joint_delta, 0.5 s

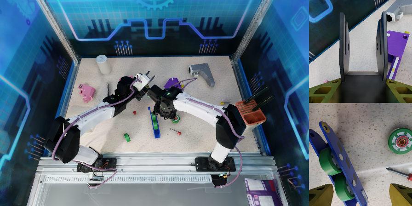R joints 51 98 79 -61 6 64, 236 -45 123, 19 7 -98, -23 -97 -11, 60. L joints -34 83 52 6 -3 17, 377 61 204, 78 -46 -43, -60 -74 -30, 40. Camera -164 -8 951, 49 1 -87, 0 -100 -2

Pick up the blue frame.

R620477459562638434502 L503511499530511512487
